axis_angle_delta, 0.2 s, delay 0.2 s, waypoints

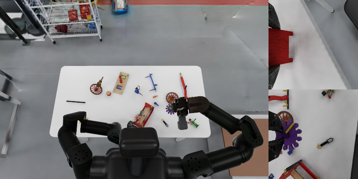R 364 -238 182, 25 3 -97, -13 99 0, 16. L 273 -15 37, 43 -25 -87, 50 86 0, 74. Camera 29 1 1346, 37 1 -93, 1 -100 -1

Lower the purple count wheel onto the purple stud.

right position: -0.3 3.9 0.5; rotation: 0.01 -0.02 1.00 17.2; gripper: 0.0
left rotation: -0.89 -0.34 -0.32 0.1; gripper: 3.4
